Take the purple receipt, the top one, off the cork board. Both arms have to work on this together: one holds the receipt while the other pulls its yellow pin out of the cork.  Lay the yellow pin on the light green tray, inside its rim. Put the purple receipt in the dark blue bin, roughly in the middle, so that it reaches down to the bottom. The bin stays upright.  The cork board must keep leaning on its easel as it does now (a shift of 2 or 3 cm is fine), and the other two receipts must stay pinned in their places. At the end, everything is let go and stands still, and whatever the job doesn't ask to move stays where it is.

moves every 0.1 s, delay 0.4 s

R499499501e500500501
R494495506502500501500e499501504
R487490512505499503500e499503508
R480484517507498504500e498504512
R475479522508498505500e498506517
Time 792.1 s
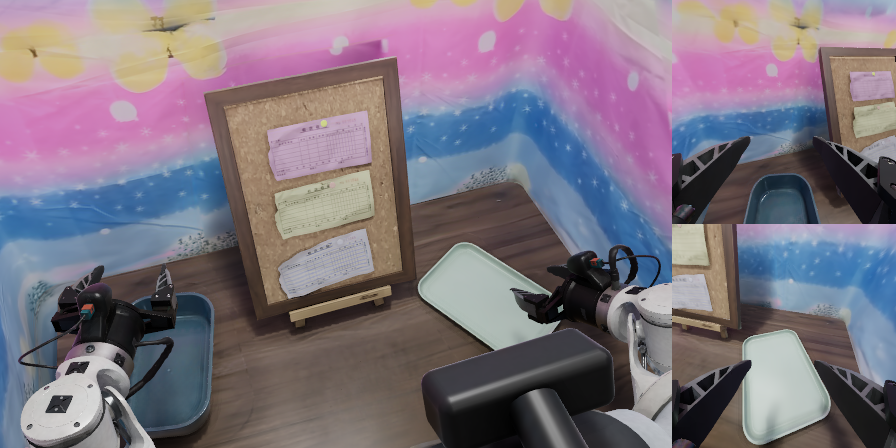C550 R583704384457558569585499553083e604693268 L430668364496523597600502504083e477698255

R468472526510497507500e497507522
R463466528511497508500e496507525
R460461529512497509500e496506528
R456455528513497511500e495506531
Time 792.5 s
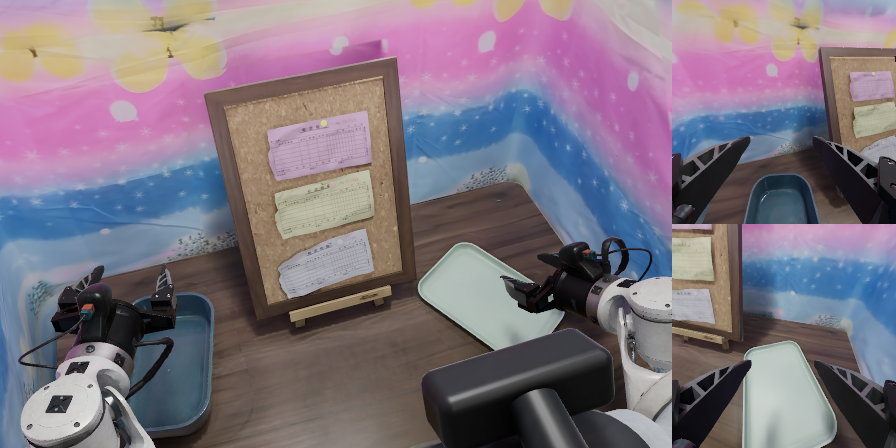C550 R578699390454552573584499554083e603694271 L430668364496523597600502504083e477698255

R453451527512497512500e494505534
R450447525512497512500e494503537
R449444522512497512500e494501539
R448443517510496513500e494499540
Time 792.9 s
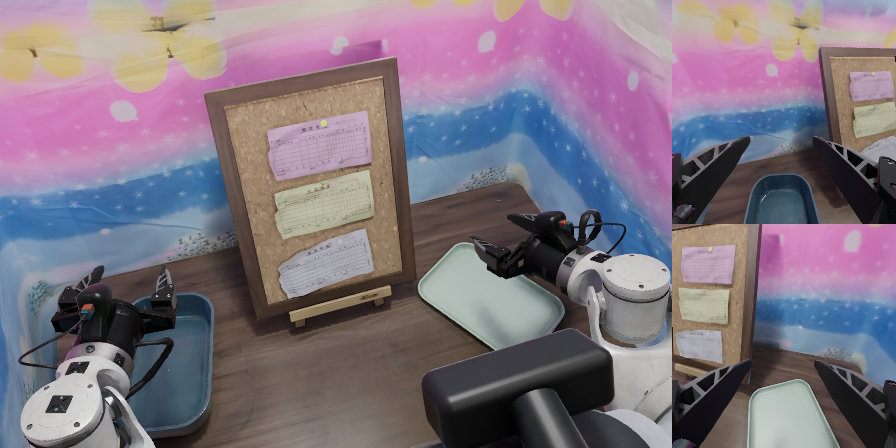C550 R563685401447533578583500556083e602697281 L430668364496523597600502504083e477698255

R448443513509496513500e493497542
R448445509507496512500e493494543
R448449505505496511500e493491543
R450452502504497510500e493488543
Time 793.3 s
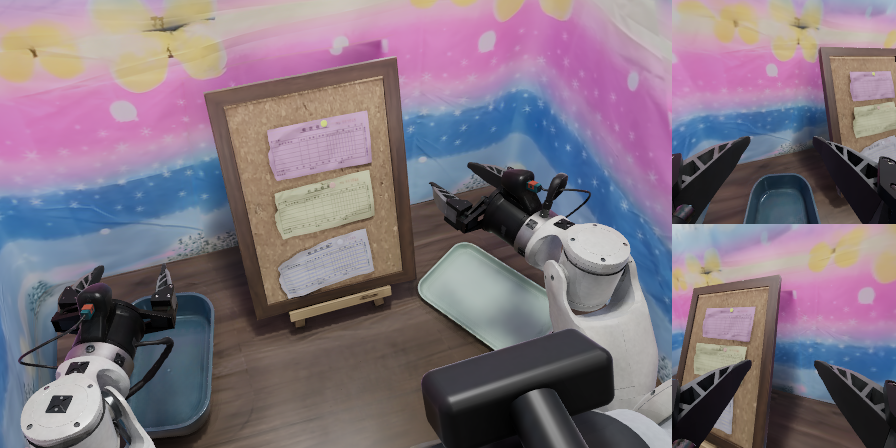C550 R544664410440510580580506559083e599698295 L430668364496523597600502504083e477698255

R451458499502497508500e493485542
R453466496499497506500e494482541
R456473494498498504500e495480540
R458481494497499502500e495478538
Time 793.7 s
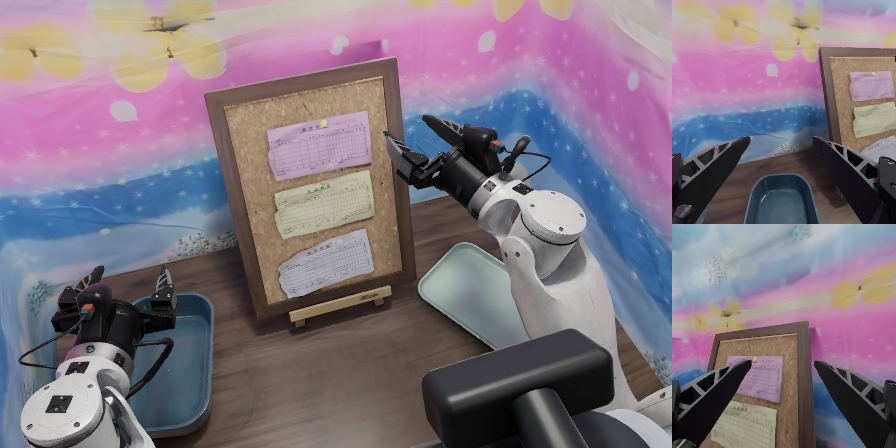C550 R524642414437493577576515563083e596695312 L430668364496523597600502504083e477698255

R461489494495500499500e495476536
R466496494495501497500e496474534
R472502495495502495500e498473531
R478510497494504492500e498472529
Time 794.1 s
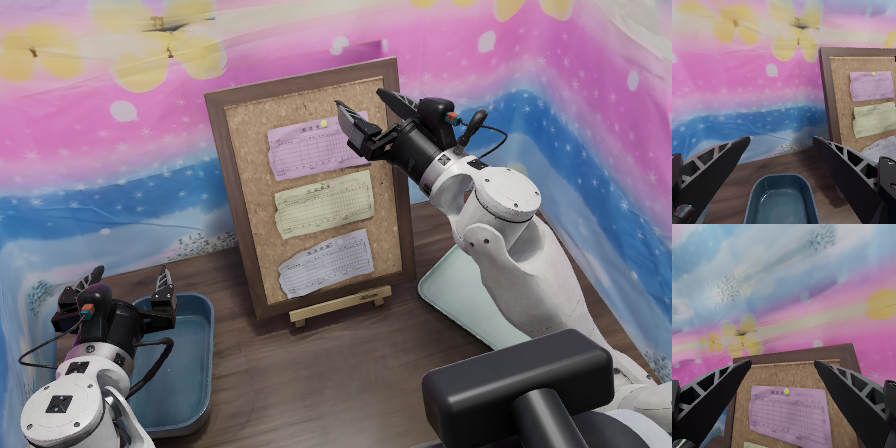C550 R506630412436490576573524564083e594688328 L430668364496523597600502504083e477698255

R485513498494505491500e498471526
R491515500495506490500e499472523
R498518502495508489500e499472521
R503518503496509488500e499473518
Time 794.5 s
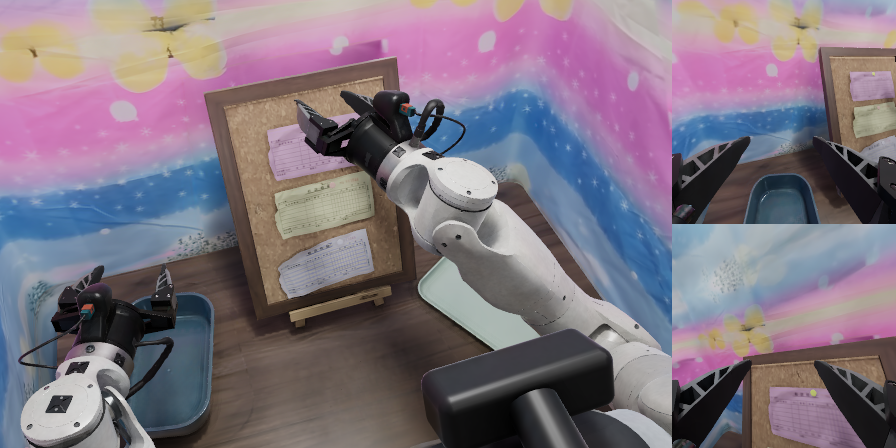C550 R495630411438498578575526561083e592679340 L430668364496523597600502504083e477698255

R507517505496509488500e500474516
R511516506497509489500e501476513
R514514506498509490500e502479511
R515513505498508491500e502481509
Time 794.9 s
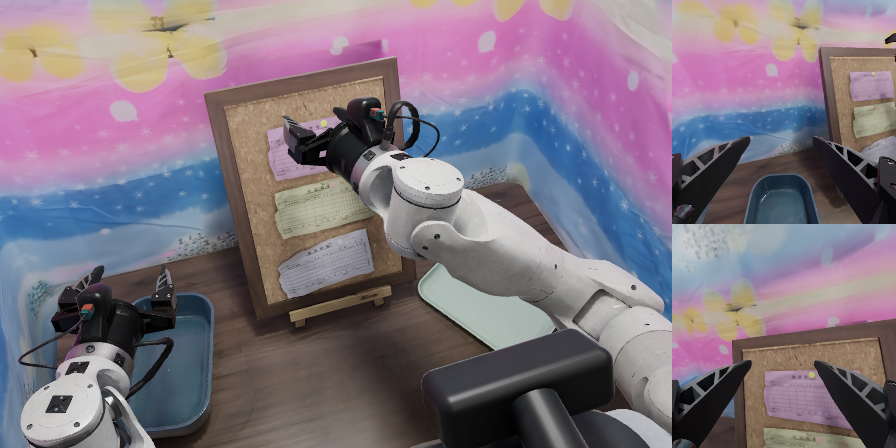C550 R492638411448516584585519549083e592667350 L430668364496523597600502504083e477698255

R515510505498507492500e502484507
R513507504499506494500e501487505
R510504503500505495500e500491504
R506503502500503497500e500494502
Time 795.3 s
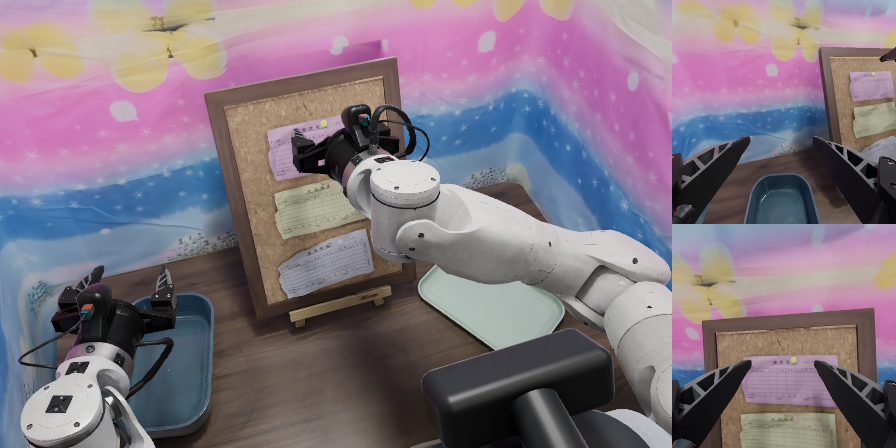C550 R496644412461526588592509538083e592659355 L430668364496523597600502504083e477698255

R502501501e500498501
hold
hold
hold
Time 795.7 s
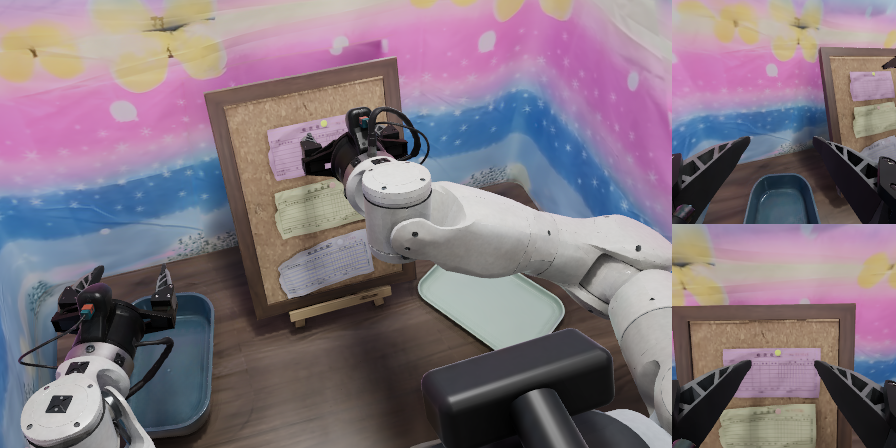C550 R501648414472531591595501530083e592653357 L430668364496523597600502504083e477698255

hold
L503498503501501500500e498500501
L510493510502504499500e494499505
L520486521504509498500e487498511
L530479529506513497500e481496517
L539474534506516496500e477494520
L547471536506518495500e473491524
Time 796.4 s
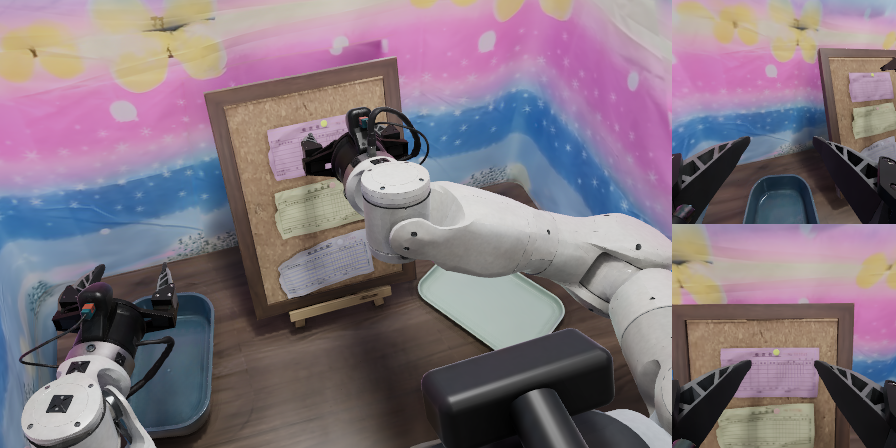C550 R501648414473531591596500529083e592653357 L431667365497522597600501503083e476698256

L551471535505520495500e470488526
L553474532503521495500e467484527
L552477528501520496500e465480527
L549482525498519496500e465476526
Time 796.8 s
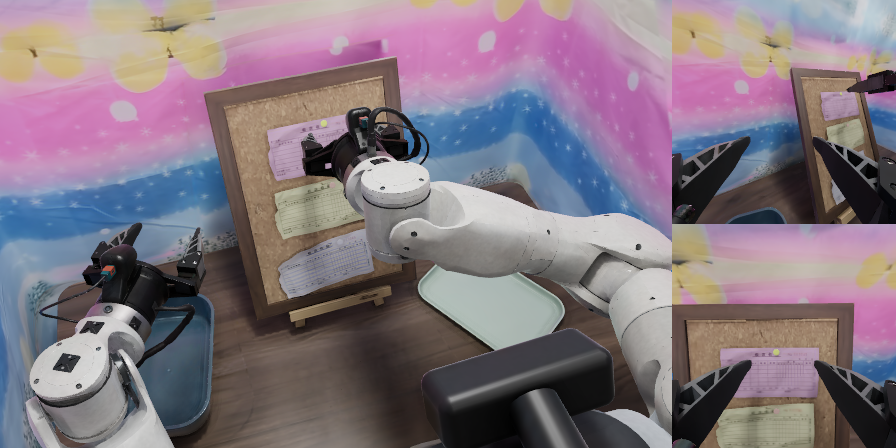C550 R501648414473531591596500529083e592653357 L445657377518514597598497483083e468696263

L542487521495517496500e466473525
L532493518493514497500e467470522
L523499515491512497500e469468518
L514503514490509497500e472468514
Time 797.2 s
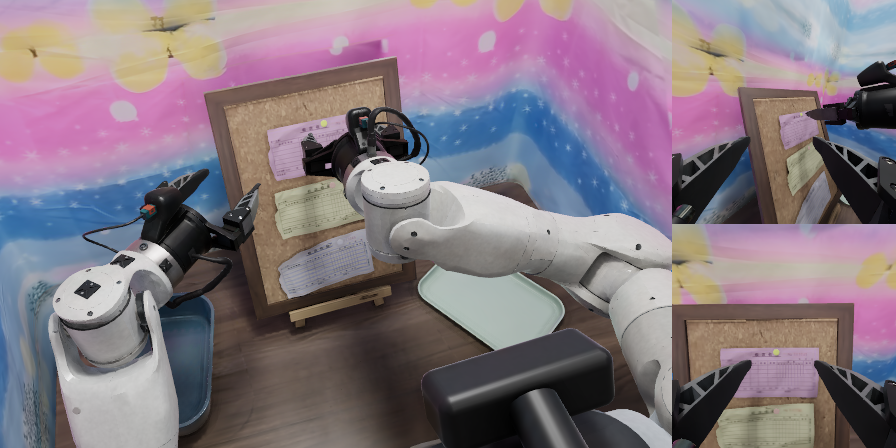C550 R501648414473531591596500529083e592653357 L465648389543508590590491457083e456691272

L504505513489505498500e475468511
L495506512489502498500e478470507
L489506510490500498500e481472504
L485507509491499498500e484476502
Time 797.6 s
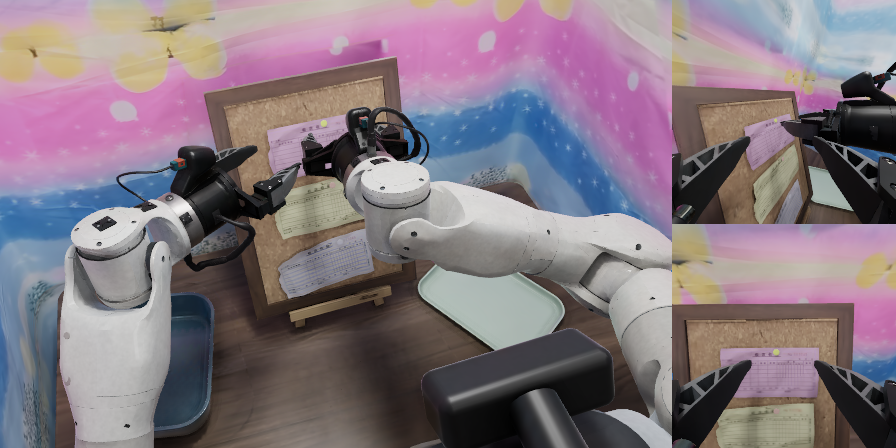C550 R501648414473531591596500529083e592653357 L481644396564513575576480438083e442677281

L485505507493498499500e488480500
L486503506495497499500e491486500
L492501503497498499500e495492499
L496501502e498496500
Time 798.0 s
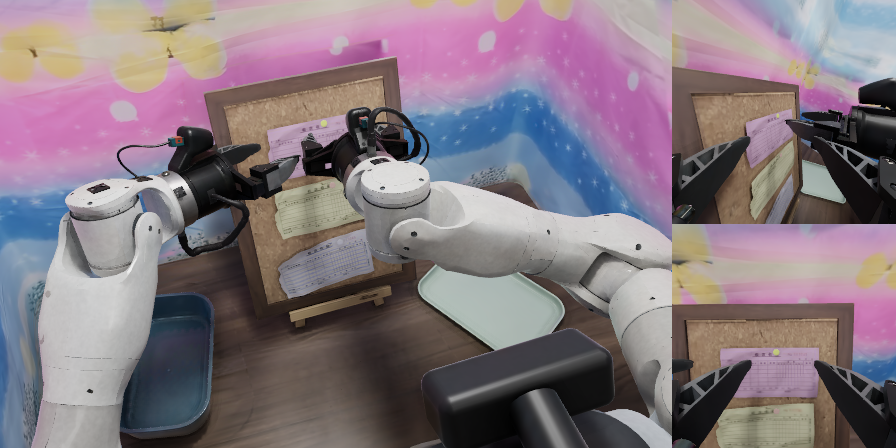C550 R501648414473531591596500529083e592653357 L479646400568521570573467440083e433666283

hold
hold
hold
hold
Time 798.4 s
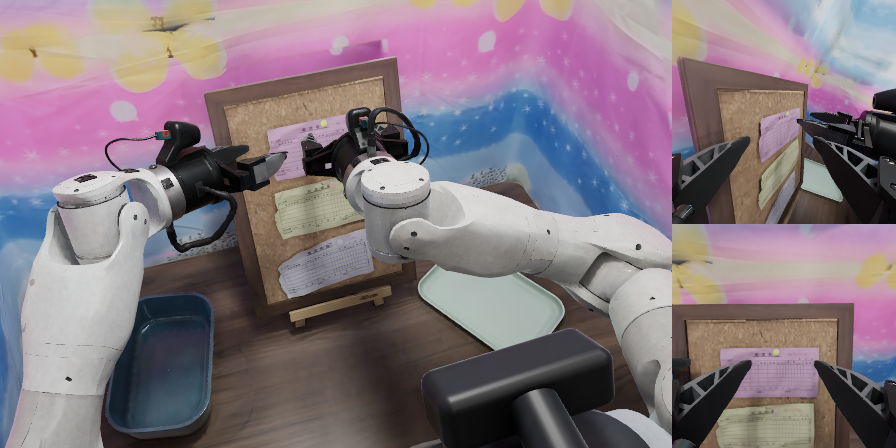C550 R501648414473531591596500529083e592653357 L475647402566524571574462444083e430661283

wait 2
R499500502499500500460 L499503504500500500460
R498500504498500500460 L498505509500500500460
R497499504499500500460 L498506511500500500460
R497499504499500500471 L498506511500500500475e498491506
R497499504499500499483 L498506511500500500487e497490506
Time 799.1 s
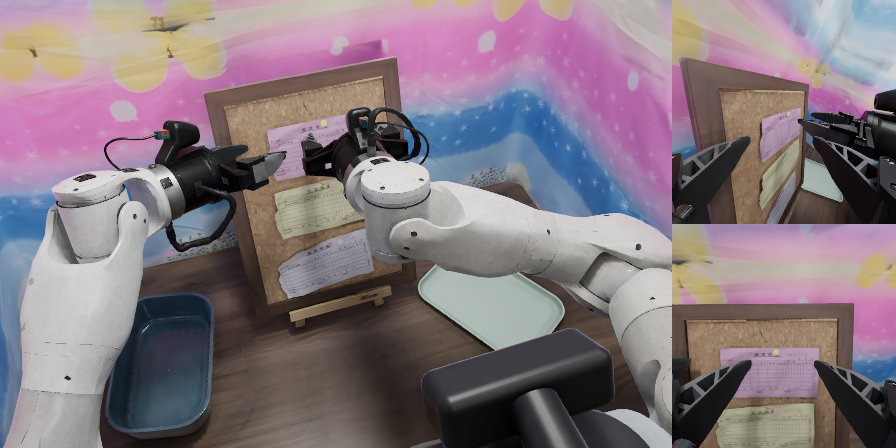C550 R501648414473531591596500529076e592653357 L475647402566524571574462444076e430660284

R497499504499500499494 L497506511
R497498502 L498505507
R497499502e500492503 L500504506
R497499503499500500500e501491503 L500504507
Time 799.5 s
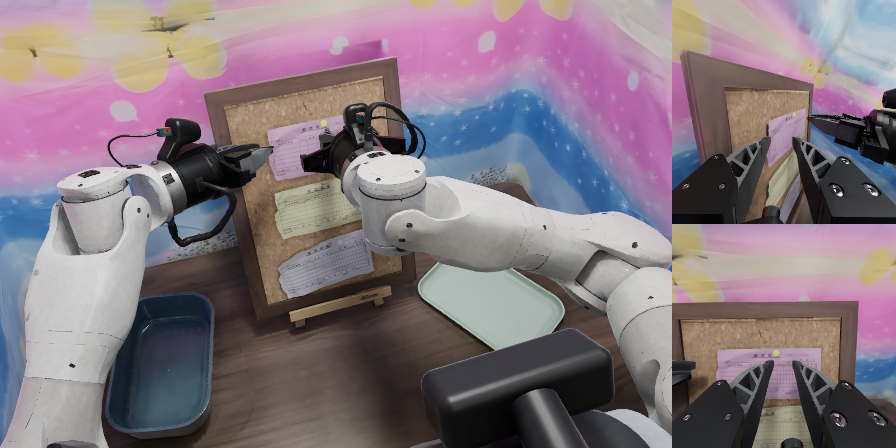C550 R501649416473533590596500528024e591652357 L474649407566524571574462444028e430659286

R499499503 L501504507e499494505
R498499503499500500500 L502503506e499493504
R497500503 L502502506
R498499503 L502502505
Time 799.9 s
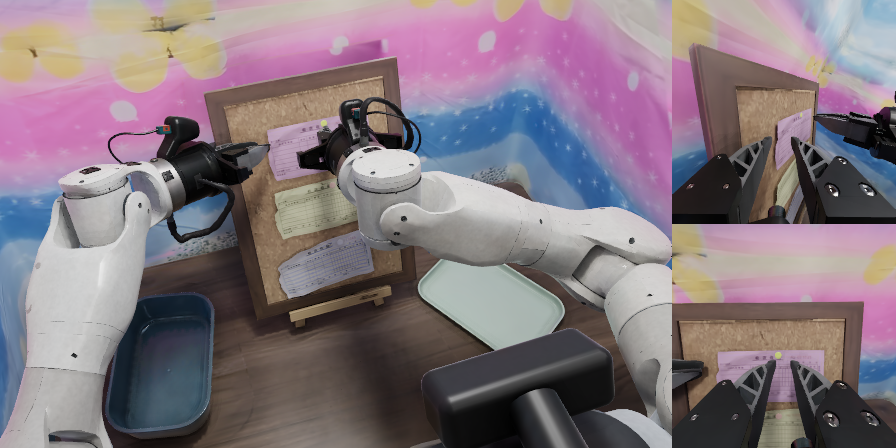C550 R500648417474535590596500528021e590651358 L473651410566524571574463444026e430657288

R498499502499499500500 L504501503
R497499502e500491503 L505501502
R498499502e500490503 L506501502
R499499502500500499500 L506501501
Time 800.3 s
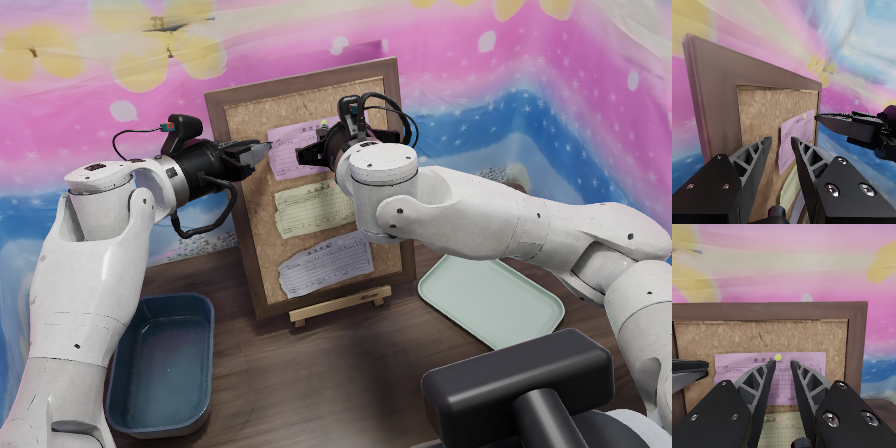C550 R499649418474536590596500528021e590649359 L473652412566524571574462444026e430656290

R498500502 L506501501
R498499502 L507500501e499495502
R498500502499500500500 L508500501e498495502
R498500502 L505500501
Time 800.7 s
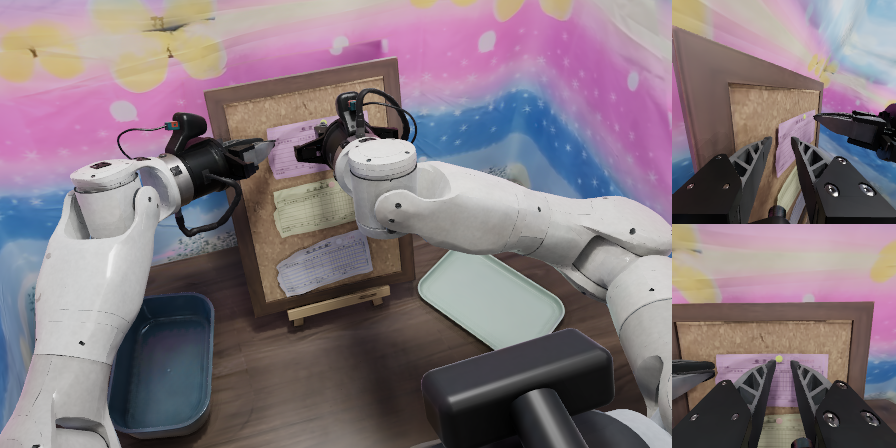C550 R499649419473537589596500529021e590647359 L475652413566524571574463444025e431656291

R498499502e500490503 L505500500
R498498502e500488503 L506499500
R499498503500500499500 L508499499
R498500502 L508499499
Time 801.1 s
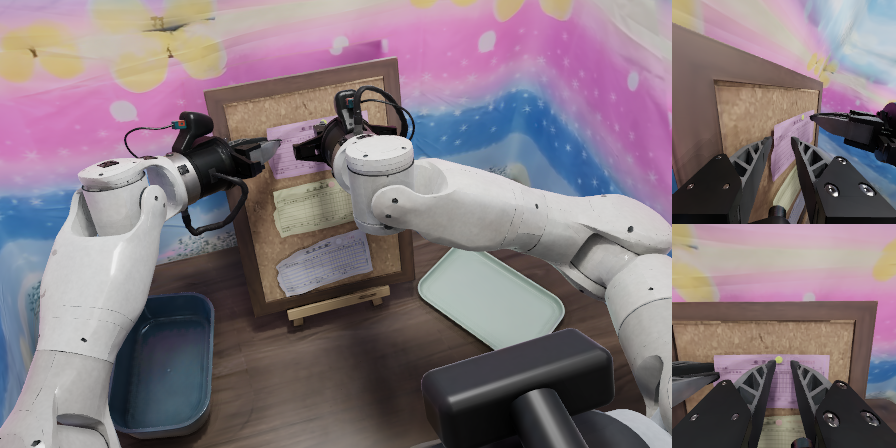C550 R498649420474538589596500528021e589646360 L477653414566524571574462444025e430655291

L505500499499501500475
L503500499500501500475
L502499500500500500487
hold
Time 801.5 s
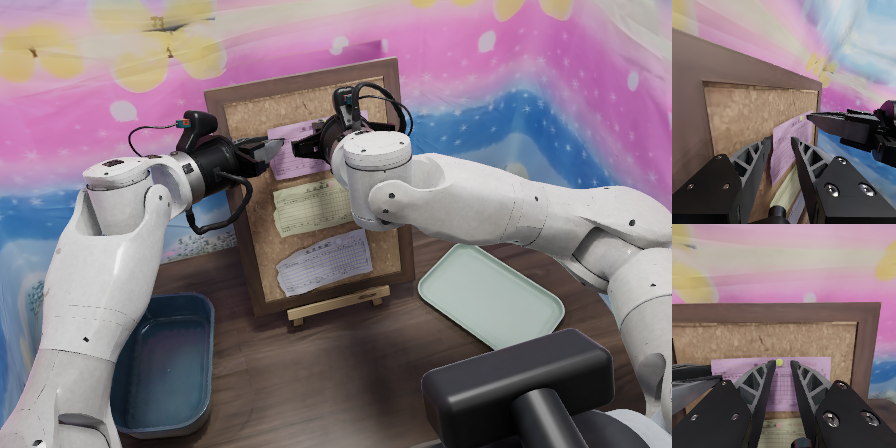C550 R498649421474539588596500528021e589644360 L478652414566524571574463444025e431655291

hold
hold
hold
hold
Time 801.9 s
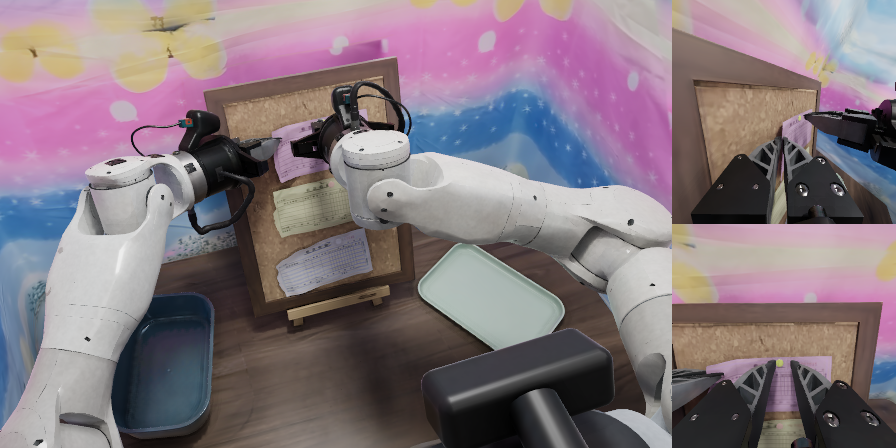C550 R497649421474539588596500528021e589643360 L479652414566525571574463444000e431655291

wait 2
R500501502499501500500
R499501504
R499501504500502500500
R499501504
R499501503500502501500
R500501504e501491502
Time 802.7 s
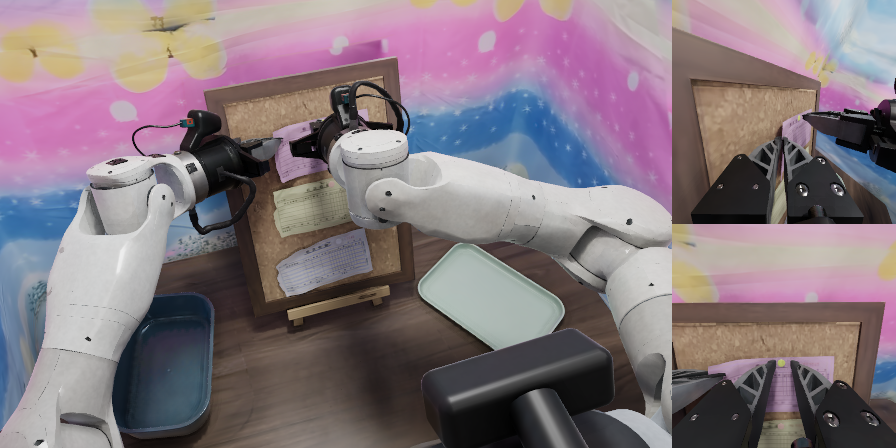C550 R497649421474540588596500528021e588643360 L479652414566525571574463444000e431655292

R499502504e502489502
R501501505
R501501503
R501500502
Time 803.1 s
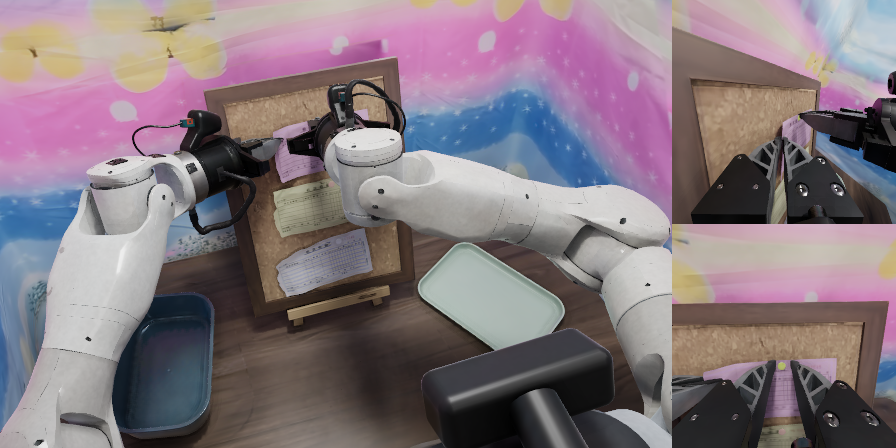C550 R496650423476540589597500526021e587643360 L479652414566525571574463444000e431655292

hold
hold
hold
hold
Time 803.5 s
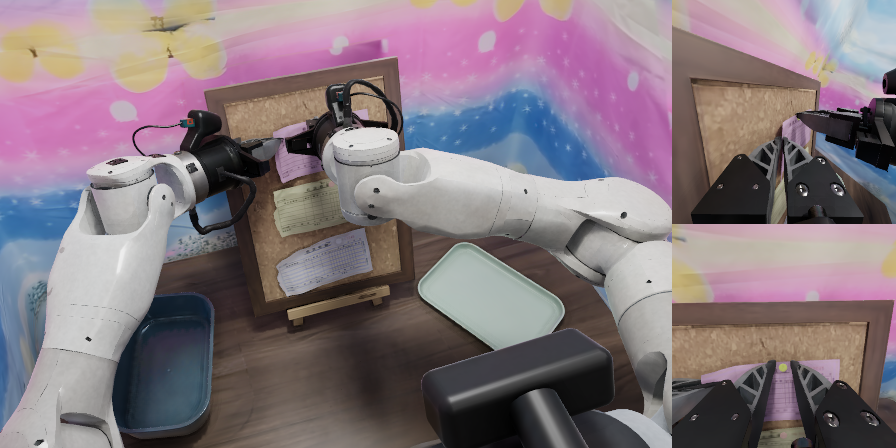C550 R496650424476539589597500526021e587641361 L479652414566525571574462444000e431655292

R501501501500500500479
R501501501500500500479
R501501500500500500491
R500500499500500500493
R500500500500500500493
R500500500500500500493
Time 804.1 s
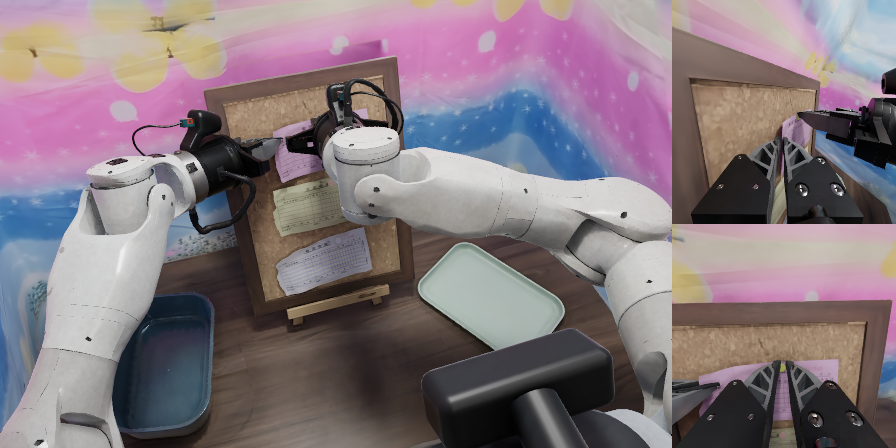C550 R496650424476539589597500526009e587640361 L479652414566525571574463444000e431655292

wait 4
R501499497
R501497493
R502496491
R502495489
R502494488e505489501
R502492487e505486502
R503491489
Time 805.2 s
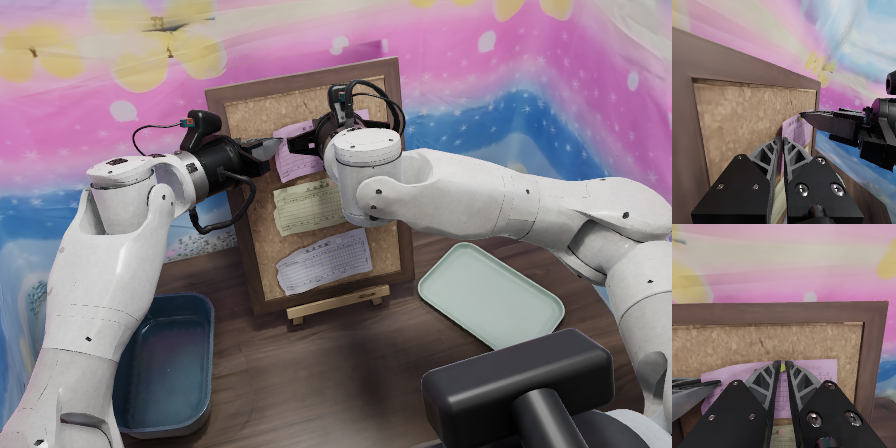C550 R497649423477539589597500525009e588640361 L479652414566525571574462444000e431655292

R503492489
R503493488
R502492489e504484501
R505486487e509474501
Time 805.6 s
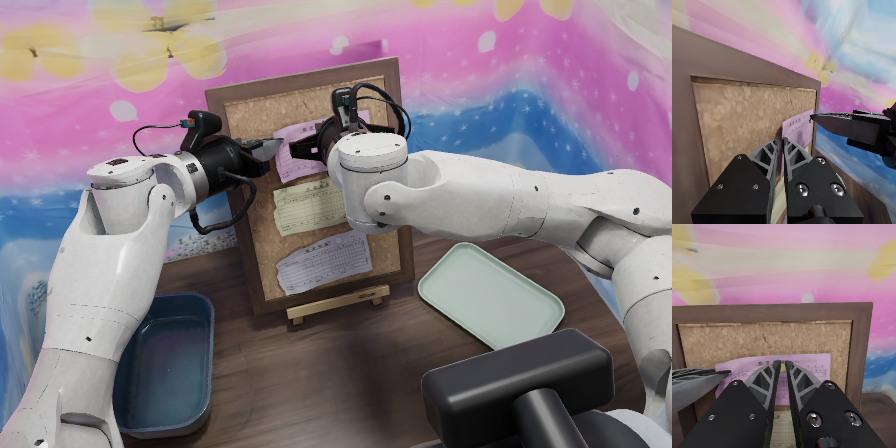C550 R498647418477540589597500525009e589637361 L479652414566525571574462444000e431655292

R510479485
R513474484
R515472484
R509481491e511469495
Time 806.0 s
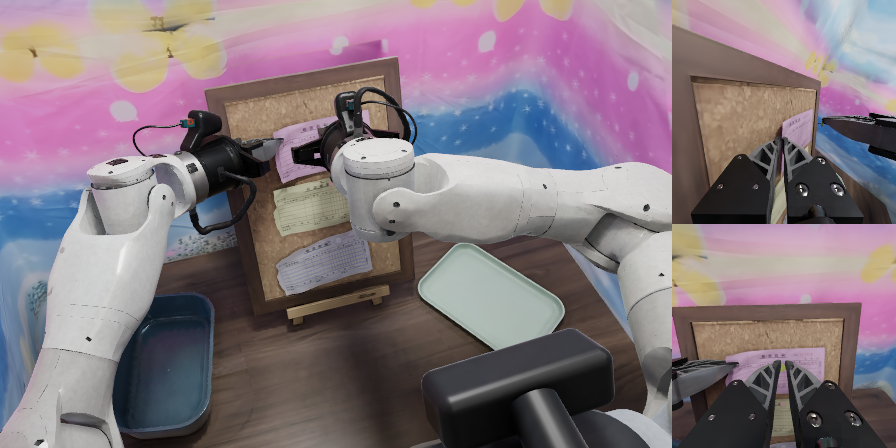C550 R499645413476540588597501525009e591633361 L479652414566525571574462444000e431655292

R503491498
hold
hold
hold
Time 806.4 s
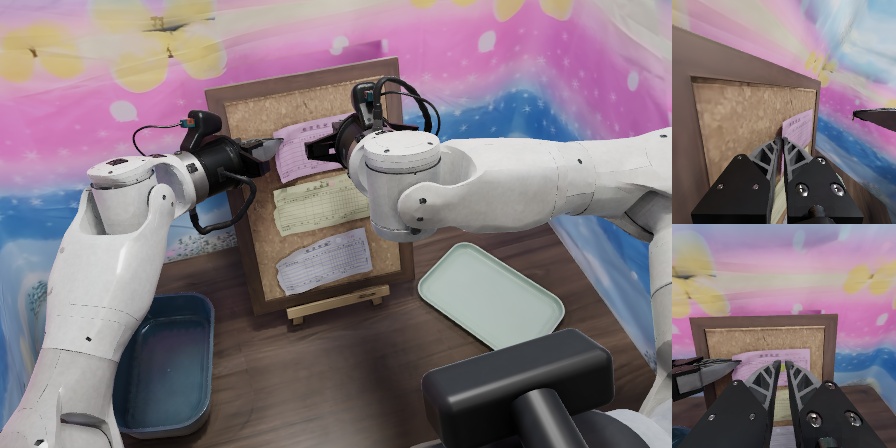C550 R504637407476540589597501525009e596619361 L479652414566525571574462444000e431655292

hold
R505504502499500499493e504499499
R520518507496502496493e514497496
R542535514493505493493e527495492
R563551517489508491493e539494487
R581564513484511492493e547495481
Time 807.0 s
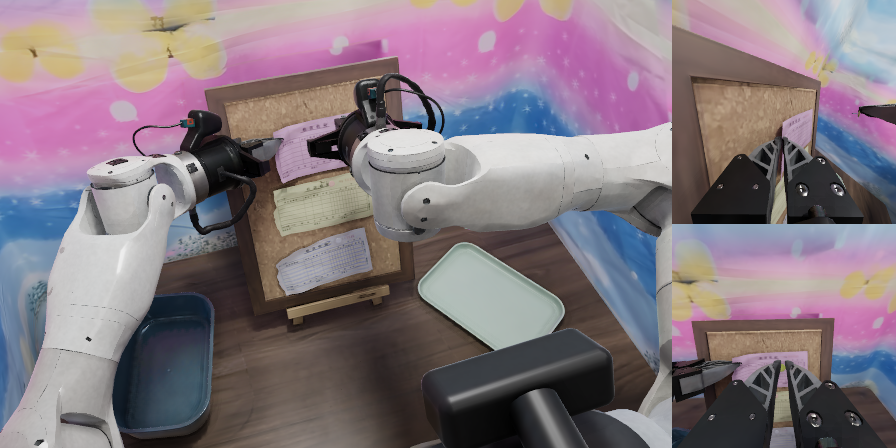C550 R505636407476540589597500526009e598616360 L479652414566525571574462444000e431655292

R592571504481514494493e551497475
R595574491478515497493e551501471
R588573477477515500493e549505467
R576566467477515503493e543507467
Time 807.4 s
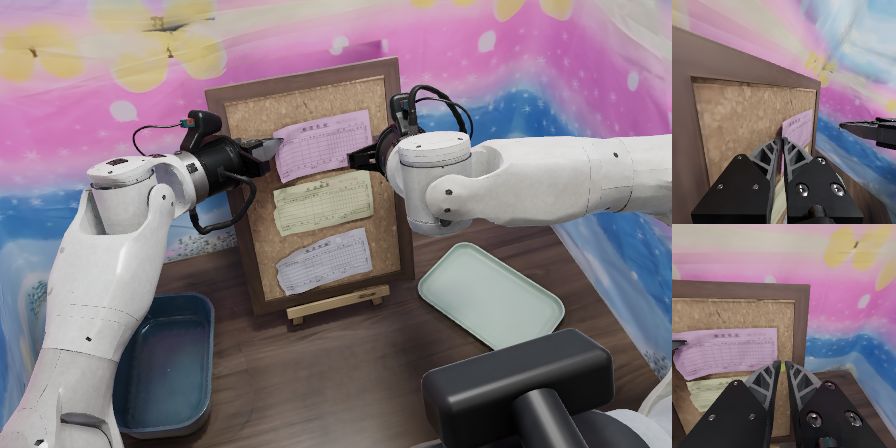C550 R524653412488553584598494518009e610615356 L479652414566525571574462444000e431655292

R558556462480514506493e534509469
R540542467485511506493e526508475
R521526478491506504493e515506485
R508509491496502502493e506502494
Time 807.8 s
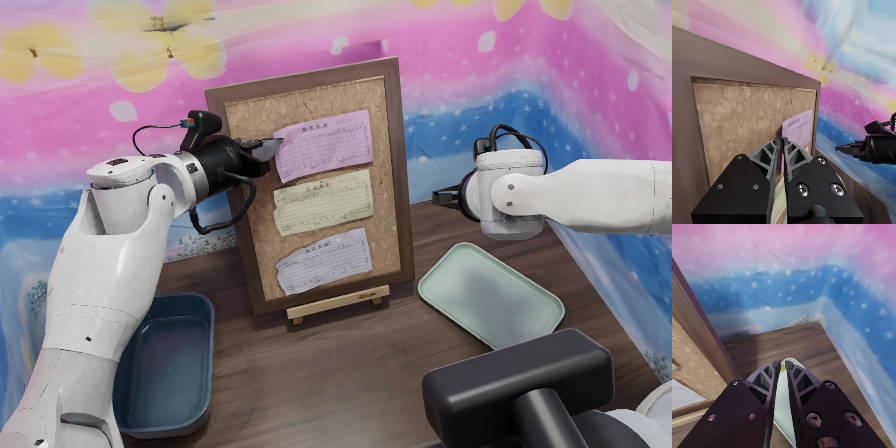C550 R557679409503574567600494502009e628615346 L479652414566525571574462444000e431655292

R501501498
hold
hold
hold
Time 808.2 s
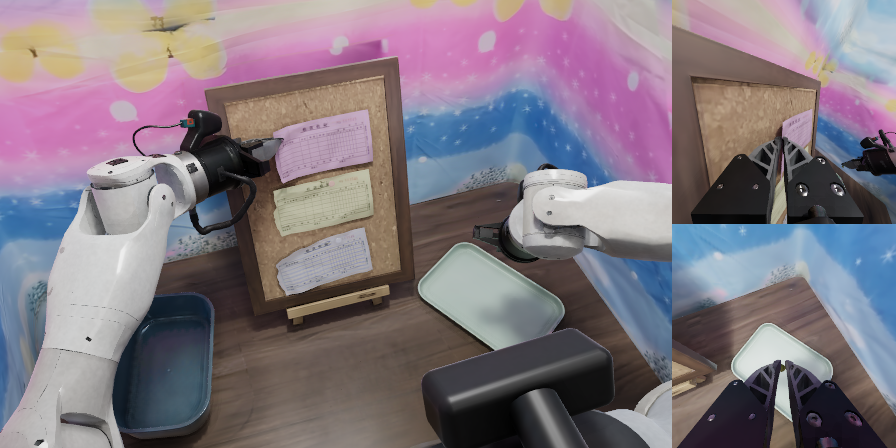C550 R574697396506588547599500487009e639618336 L479652414566525571574462444000e431655292

R500511501e496500505
R498537503499502500493e488503514
R500567502498503499493e479509524
R503584498498501499493e474515528
R507579493499499498493e476518524
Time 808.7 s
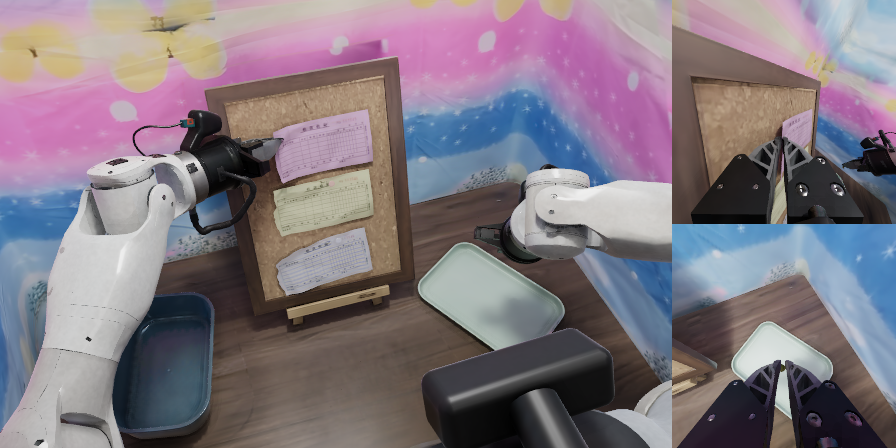C550 R574698396505588547599501487009e638618337 L479652414566525571574462444000e431655292

R507554493500498497493e483515516
R504525495e492508507
R502506499
R501501500
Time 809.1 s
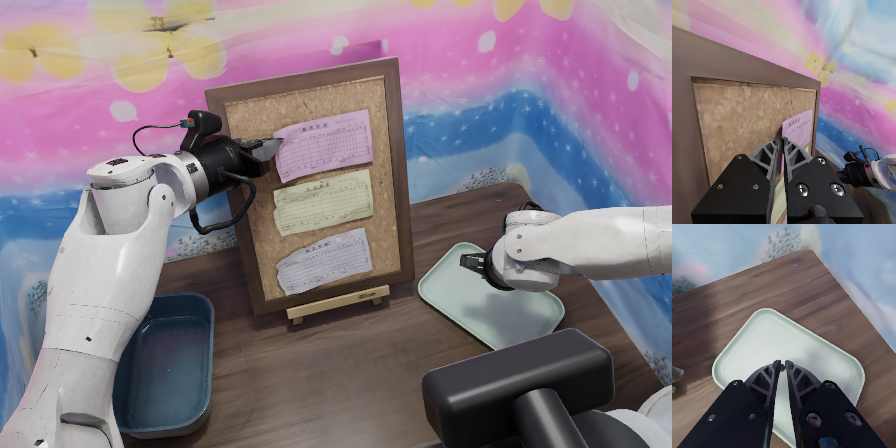C550 R573722397505588547599502486009e632621344 L479652414566525571574462444000e431655292

hold
hold
R500500500500500500517
R500500500500500500517
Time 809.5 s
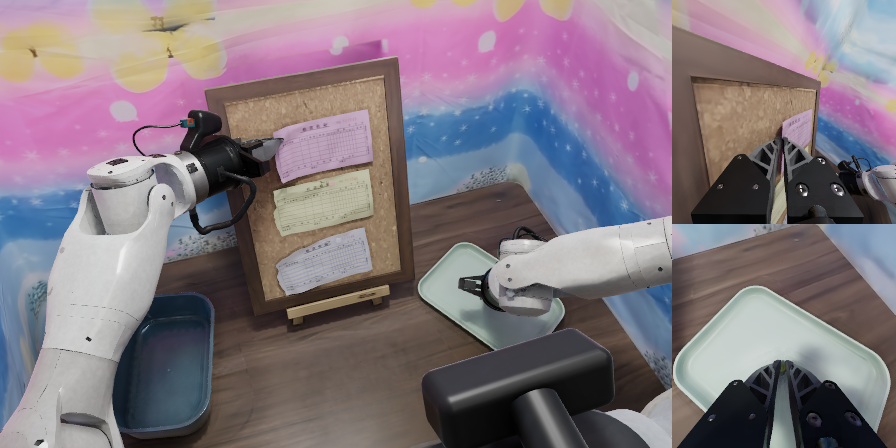C550 R575732396506588547599500487009e628625348 L479652414566525571574462444000e431655292

R500500500500500500513
hold
hold
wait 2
R501479498
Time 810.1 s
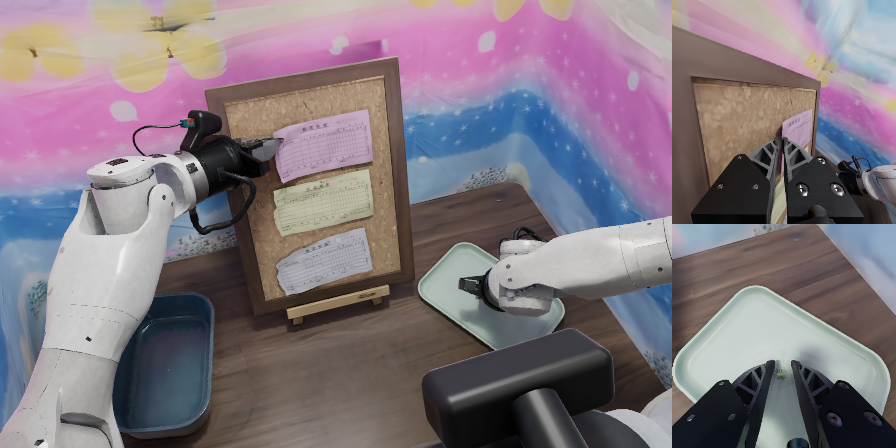C550 R575732396506588547599500487024e628624348 L479652414566525571574462444000e431655292

R502459495
R499447496
R498445496
R498445497
R498445497
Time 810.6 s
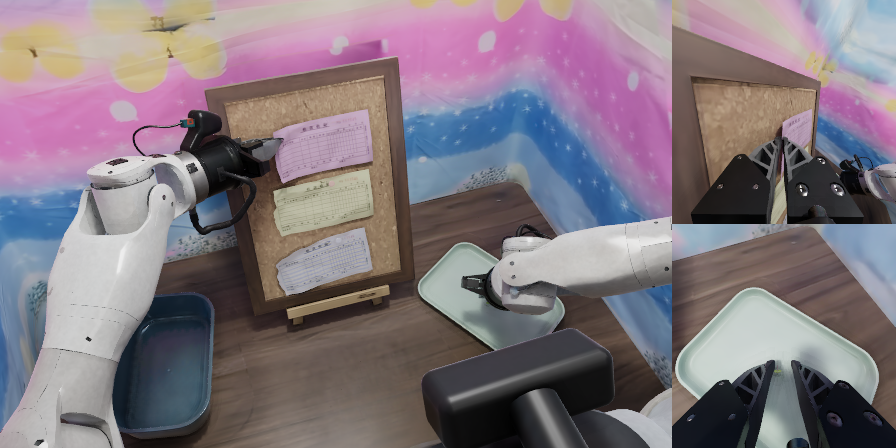C550 R576728395507588546599499487024e630623345 L479652414566525571574462444000e431655292

R498466499
R497487501
hold
hold
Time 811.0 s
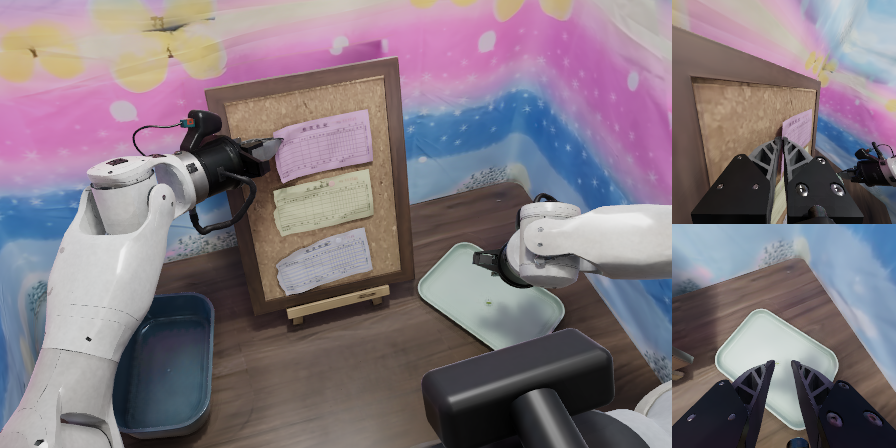C550 R577707392507589546599499487024e638618338 L479652414566525571574462444000e431655292

hold
L501499499500501501500e499498500
L505497495500503503500e497492500
L510494491500506507500e494484500
L513492485500509510500e491476500
L513491480500510512500e489470498
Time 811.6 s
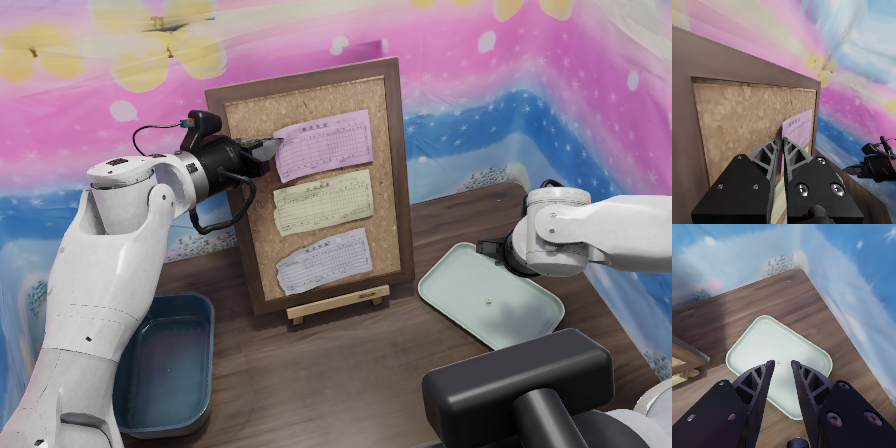C550 R576701392506588547599500487024e640617335 L480652413566525571574463444000e431654292

L509495475499510514500e488466494
L505497471497510515500e488462491
L497501467495509516500e488460487
L490502464494508515500e489461482
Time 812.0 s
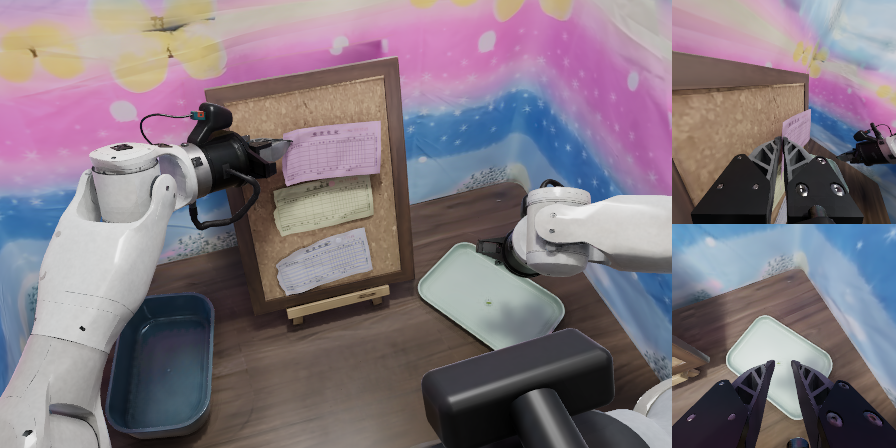C550 R576701392506588547599500487024e640617335 L484650409570532564572470437000e428647292

L483505462493506513500e491464478
L478505461492504511500e492467474
L476505460491502509500e494471472
L477504461492501507500e495477471
